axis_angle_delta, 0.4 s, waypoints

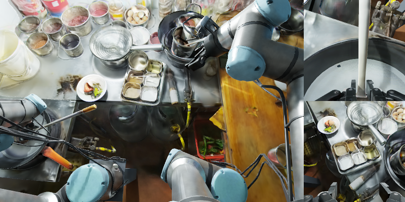R 446 -123 443, 21 36 -91, 87 -50 0, 77. L 214 620 139, 2 -6 -100, -97 -26 0, 23. Camera 48 16 988, 38 2 -93, 3 -100 -1

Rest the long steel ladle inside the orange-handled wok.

right position: 0.0 0.0 0.0; gripper: 7.6
left position: -0.1 -0.1 -0.7; rotation: 0.23 0.50 0.83 0.2; gripper: 4.2
